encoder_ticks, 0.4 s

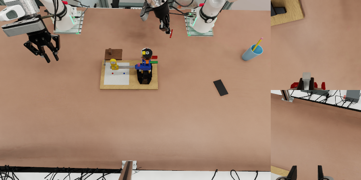R joints 19 -24 1 -147 -4 157 7, 509 -341 373, 54 17 -82, 27 -96 -2, 35. L joints -71 -7 7 -131 23 104 29, 259 203 266, 18 42 -89, -96 26 -8, 12. Camera 840 27 936, -32 0 -95, -1 100 0
2266,1770,2061,379,2005,3829,2128,35,1245,1963,2124,552,2308,3226,2378,12

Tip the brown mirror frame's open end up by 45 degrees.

2266,1770,2061,379,2005,3829,2128,36,1262,1941,2141,547,2262,3209,2337,0
